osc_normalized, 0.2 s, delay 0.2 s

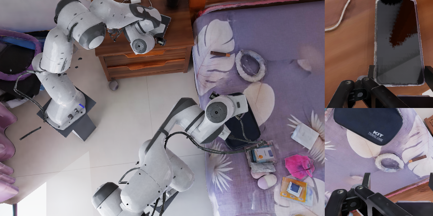R 349 -356 834, 47 1 -88, -1 100 0, 89. L 547 186 479, 56 19 -81, 29 -96 -2, 78. Camera -189 -431 2303, 23 18 -96, 61 -79 0

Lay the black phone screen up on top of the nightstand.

[0.000, 0.000, 0.000, 0.000, 0.000, 0.000, -1.00, 0.004, 0.001, -0.032, 0.003, 0.005, 0.004, 0.15]
